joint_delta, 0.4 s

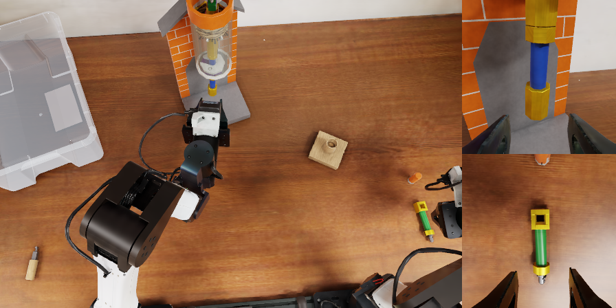R joints -58 78 50 -54 -13 -61, 165 -438 91, 26 1 -97, 6 -100 1, 35. L joints -33 118 43 74 -23 -1, 451 39 123, 98 -17 -6, -17 -99 2, 41. Camera 23 29 893, 37 -3 -93, -8 -100 0

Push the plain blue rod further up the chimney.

R500500500500500500501 L523528545480543512501
